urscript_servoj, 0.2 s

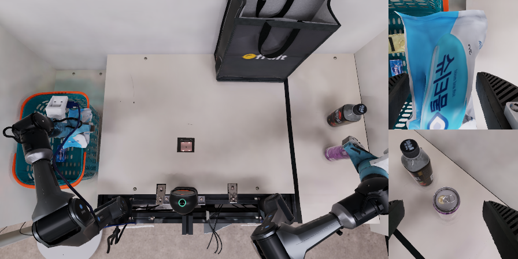R joints -63 58 -59 12 55 -18, 172 -522 384, 45 -50 -74, -74 -68 1, 93. L joints 28 85 -69 -5 67 31, 280 418 273, 20 2 -98, 0 -100 -2, 77. Camera 103 1 1095, 21 0 -98, -1 -100 0
servoj([-1.1069, 1.0176, -1.0240, 0.2168, 0.9529, -0.3163]) # right
rq_move(2) # right
servoj([0.4879, 1.4905, -1.2017, -0.0881, 1.1704, 0.5402]) # left
rq_move(46) # left

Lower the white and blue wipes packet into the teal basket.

servoj([-1.1071, 1.0256, -1.0096, 0.2219, 0.9699, -0.3227]) # right
rq_move(0) # right
servoj([0.6025, 1.5200, -1.2193, -0.1073, 1.1746, 0.6589]) # left
rq_move(157) # left
